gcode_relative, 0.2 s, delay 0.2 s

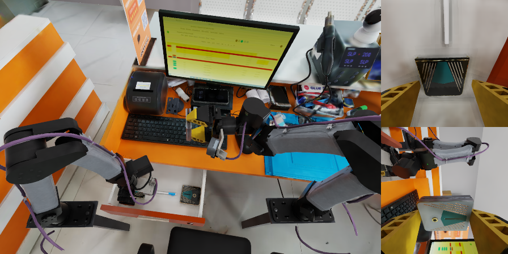R 213 -30 219, -1 100 -1, 1 1 100, 78. L 108 202 -102, -1 1 -100, -99 13 1, 86. Camera -84 -22 707, 52 -1 -86, -2 -100 1

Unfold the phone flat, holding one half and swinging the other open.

T1 G91 G1 X0.0 Y0.0 Z0.0 A0.0 B0.0 C0.0 S64.2
T2 G91 G1 X0.5 Y-0.6 Z33.4 A-6.3 B-3.6 C0.1 S86.4
